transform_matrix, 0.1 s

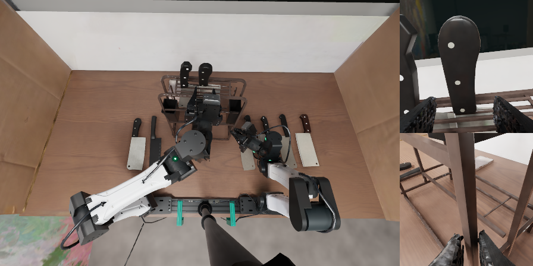R 313 -124 136, 64 72 -26, 74 -67 0, 11. L 304 19 449, 99 -8 14, -6 -99 -11, 49. Camera -8 39 895, 38 -1 -93, 0 -100 1
right matrix: 0.173 0.745 0.645 0.313 0.199 -0.667 0.718 -0.124 0.965 0.004 -0.263 0.136; gripper: 0.011
left matrix: -0.151 -0.062 0.987 0.304 -0.098 -0.992 -0.078 0.019 0.984 -0.109 0.144 0.449; gripper: 0.049

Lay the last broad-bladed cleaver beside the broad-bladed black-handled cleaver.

right matrix: 0.188 0.744 0.641 0.311 0.192 -0.668 0.719 -0.124 0.963 -0.013 -0.268 0.134; gripper: 0.000
left matrix: -0.169 -0.069 0.983 0.300 -0.074 -0.994 -0.082 0.021 0.983 -0.086 0.163 0.462
